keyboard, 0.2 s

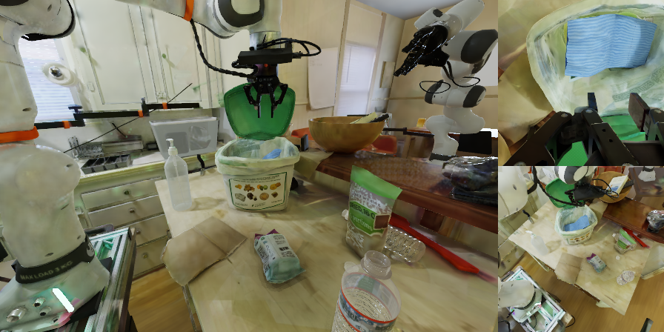R 54 46 634, 1 99 14, -98 -1 21, 36. Camera 381, -1 34 94, 100 4 0

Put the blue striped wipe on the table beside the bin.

> f1
